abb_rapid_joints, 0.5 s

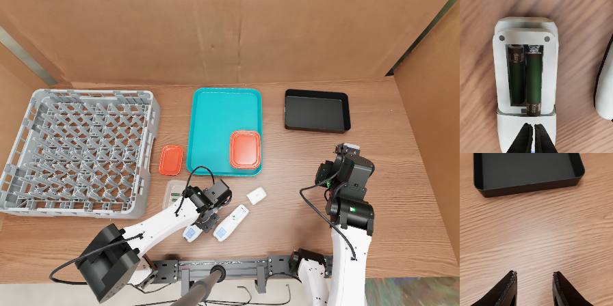R joints -16 57 54 -44 -1 0, 286 -341 234, 68 -22 -70, -29 -96 2, 21. L joints -49 93 54 -55 -1 -7, 162 66 52, -5 6 -100, -68 -73 -1, 5. Camera 54 -33 945, 37 0 -93, -4 -100 -1
T_ROB_R: MoveAbsJ [-15.5,57.1,54.2,-44.0,-0.7,0.2], vmax, fine, tool0;
T_ROB_R: g_MoveTo 21.1;
T_ROB_L: MoveAbsJ [-49.0,92.6,54.0,-55.2,-1.0,-7.0], vmax, fine, tool0;
T_ROB_L: g_MoveTo 4.5;

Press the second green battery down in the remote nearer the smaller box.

T_ROB_R: g_MoveTo 22.3;
T_ROB_L: MoveAbsJ [-48.9,93.4,53.2,-53.3,-1.0,-7.0], vmax, fine, tool0;
T_ROB_L: g_MoveTo 3.9;
